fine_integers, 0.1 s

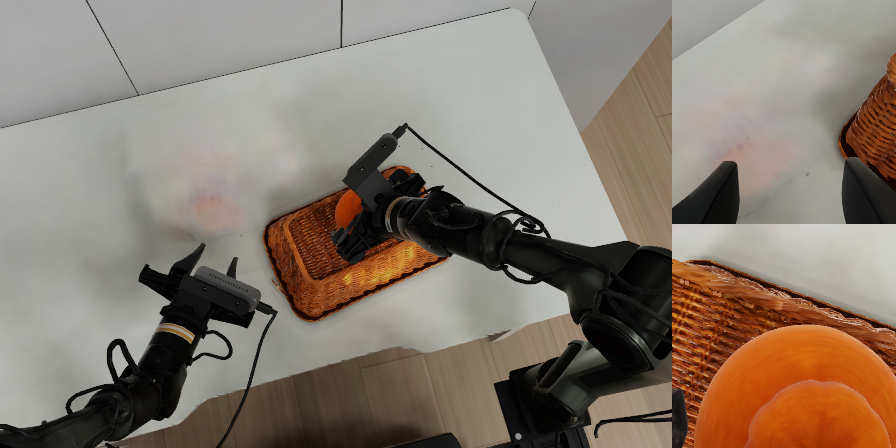R 322 -115 131, 47 26 -84, 50 -87 1, 99. L 307 112 147, 77 -46 -44, -60 -76 -25, 44. Camera 23 12 1013, 31 -9 -95, -28 -96 0
32222,-11549,13070,-27920,-7484,-8124,9944,30717,11171,14720,23400,-10203,15834,4421

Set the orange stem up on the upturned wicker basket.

31595,-11908,14037,-27938,-7471,-8090,9980,30706,11172,14704,23407,-10206,15822,4376
